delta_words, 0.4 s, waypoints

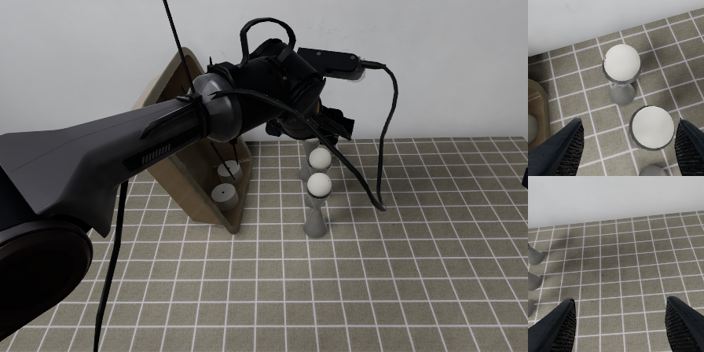R 314 263 236, -2 57 82, 100 9 -4, 57. L 61 340 426, 21 77 60, 95 0 -32, 57. Camera 535, -2 72 69, 100 3 0

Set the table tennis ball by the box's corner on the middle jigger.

R open 1 L left 35 up 6 away 1 tipnear 1 tipleft 1 open 1
